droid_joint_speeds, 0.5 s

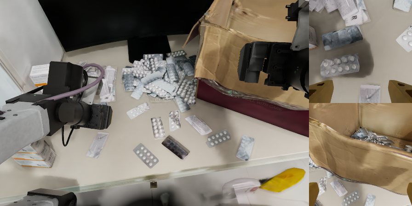R joints 23 51 64 -48 19 13, 269 -173 309, 84 2 -55, 1 -100 -1, 94. L joints 1 63 31 -23 -1 4, 276 239 80, 57 3 -82, -3 -100 -5, 60. Camera -57 -6 573, 62 12 -78, 14 -99 -5

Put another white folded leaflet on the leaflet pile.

[0.00, 0.00, 0.00, 0.00, 0.00, 0.00, 0.00, 0.05, -0.19, -0.26, 0.02, 0.06, 0.10, 0.36]
